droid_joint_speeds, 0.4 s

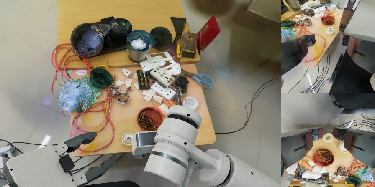R joints 115 -89 34 93 22 -105 60, 344 -212 15, 1 0 -100, 4 100 0, 40. L joints -67 -79 148 -114 9 41 3, 365 -35 78, 39 -68 -62, -87 -50 0, 102. Torso joints 24. Base. Camera 234 -71 813, 42 -16 -90, -12 -99 12

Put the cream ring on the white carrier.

[0.05, -0.03, 0.02, 0.01, 0.03, -0.08, 0.01, 0.60, 0.00, 0.00, 0.00, 0.00, 0.00, 0.00, 0.00, 0.01, 0.000, 0.000, 0.000, 0.000]
